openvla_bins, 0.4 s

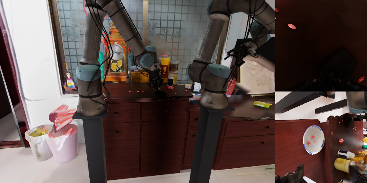R 724 -223 1125, -74 62 26, -66 -73 -17, 88. L 140 1 1021, 20 91 37, 92 -30 26, 9. Camera 445, 1 -95 -30

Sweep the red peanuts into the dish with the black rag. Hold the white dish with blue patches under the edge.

128 128 128 128 128 128 255 127 129 126 128 131 129 0
